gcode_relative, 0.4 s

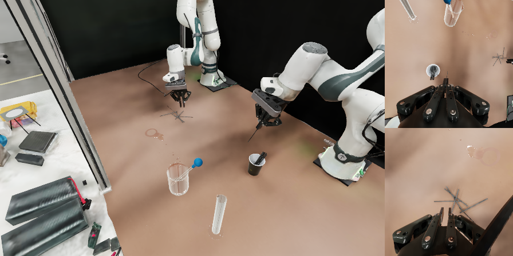R 405 -265 80, 0 20 -98, 75 -64 -13, 16. L 338 273 251, 14 -23 -96, 0 -97 23, 2. Camera 924 659 789, -41 -64 -65, -84 54 0

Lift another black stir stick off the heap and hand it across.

T1 G91 G1 X1.4 Y-11.1 Z-21.4 A-5.5 B1.0 C-8.9 S16.3
T2 G91 G1 X-4.7 Y25.9 Z-2.1 A5.5 B-1.4 C0.3 S0.0
